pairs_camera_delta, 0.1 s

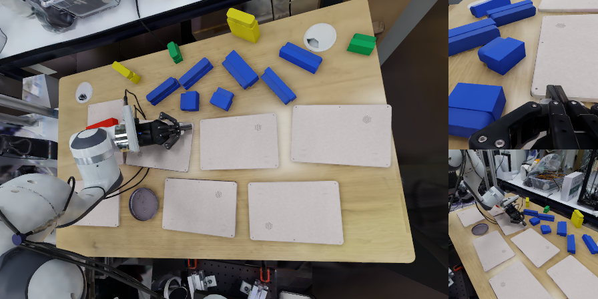R -122 -73 734, 97 -17 16, 18 98 -3, 2. Camera 700, -28 -10 -95

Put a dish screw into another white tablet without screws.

position x=-9 y=-5 z=-11 rotation rx=-0.7 ry=+0.5 rz=+0.7 grip=-2
